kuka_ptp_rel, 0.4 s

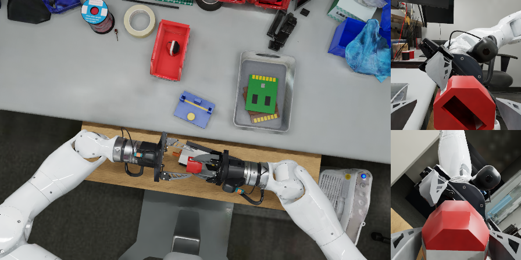R joints -29 -27 6 -102 30 -47 26, 364 20 141, 1 100 0, 71 0 71, 46. L joints -5 -26 36 -96 -90 -32 -60, 369 29 140, 0 -100 0, -100 0 0, 67. Camera 419 25 1004, 6 1 -100, 15 -99 0

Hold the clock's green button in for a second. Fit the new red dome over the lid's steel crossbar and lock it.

R: PTP_REL {A1 -0.05, A2 -0.09, A3 -0.02, A4 0.14, A5 -0.08, A6 -0.05, A7 -0.05}
R: GRIP(0.2)
L: PTP_REL {A1 -0.02, A2 0.26, A3 0.00, A4 0.18, A5 -0.09, A6 0.03, A7 -0.26}
L: GRIP(68.1)
